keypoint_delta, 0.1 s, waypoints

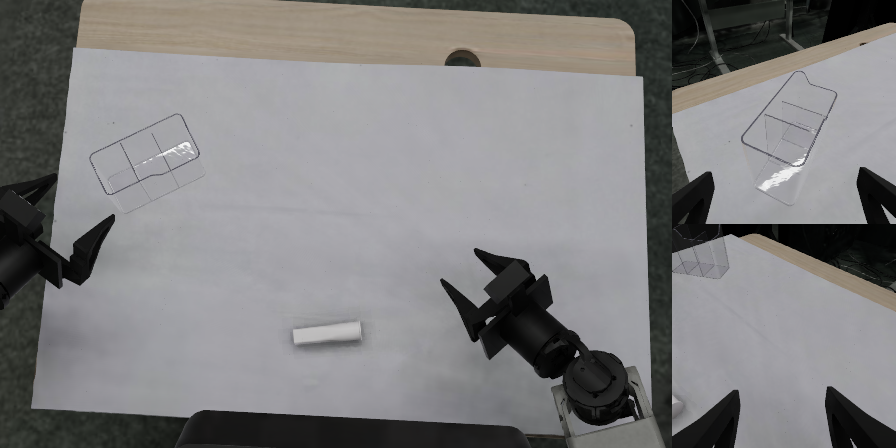R 154 1141 226, -60 40 69, 75 -1 66, 52. L -312 1142 312, 56 35 75, 81 -1 -59, 89. Camera 1272, 0 97 24, 100 0 0

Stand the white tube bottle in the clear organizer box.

R493509503481505461469502485 L466514514510503475525501493
